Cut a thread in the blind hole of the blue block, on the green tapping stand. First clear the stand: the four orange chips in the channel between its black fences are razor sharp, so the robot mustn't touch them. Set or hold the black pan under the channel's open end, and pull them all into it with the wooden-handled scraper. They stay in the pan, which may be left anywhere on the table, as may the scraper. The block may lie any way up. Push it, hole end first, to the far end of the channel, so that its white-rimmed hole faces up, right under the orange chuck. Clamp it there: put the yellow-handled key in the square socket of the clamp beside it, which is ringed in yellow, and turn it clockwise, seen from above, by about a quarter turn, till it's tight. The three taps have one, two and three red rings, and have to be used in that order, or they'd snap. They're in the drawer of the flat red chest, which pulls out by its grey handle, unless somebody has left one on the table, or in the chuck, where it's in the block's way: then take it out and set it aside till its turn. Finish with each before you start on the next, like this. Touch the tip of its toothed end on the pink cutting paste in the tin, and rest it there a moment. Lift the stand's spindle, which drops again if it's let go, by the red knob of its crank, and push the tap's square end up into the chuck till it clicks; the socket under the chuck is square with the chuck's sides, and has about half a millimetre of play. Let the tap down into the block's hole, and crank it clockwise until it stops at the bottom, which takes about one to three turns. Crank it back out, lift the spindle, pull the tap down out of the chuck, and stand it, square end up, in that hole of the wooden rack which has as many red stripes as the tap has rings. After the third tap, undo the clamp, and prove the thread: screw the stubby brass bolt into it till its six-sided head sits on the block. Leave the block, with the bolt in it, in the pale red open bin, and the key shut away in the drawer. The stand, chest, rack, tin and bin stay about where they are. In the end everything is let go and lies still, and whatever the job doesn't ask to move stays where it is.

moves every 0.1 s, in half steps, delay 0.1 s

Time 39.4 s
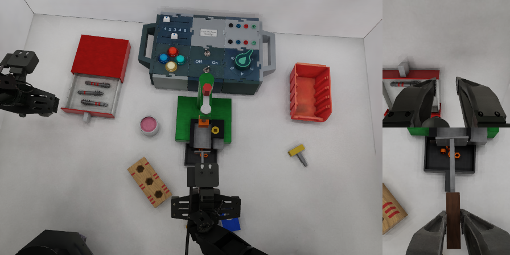C574 R516678263499589546600499504016 L410677316502599513401501513030

R579484506496458500490
R585490505496460500490
R584498501496462500490
R566502501498474502490
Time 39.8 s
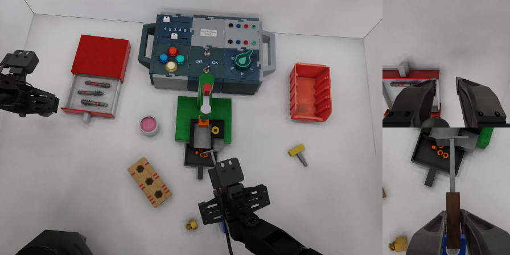C574 R531674263486590542594498534016 L410677316502599513401501513030

R566504499500478502490
R570504498502476502490
R584506499504474502490
R558506499502484502490
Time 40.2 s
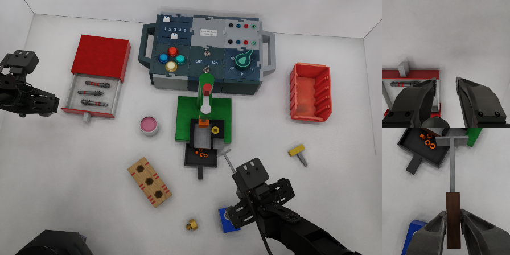C574 R541674263480589541588498547016 L410677316502599513401501513030

R558506497502488502490
R562506497506488502490
R582506501508490501490
R558506499506498503490
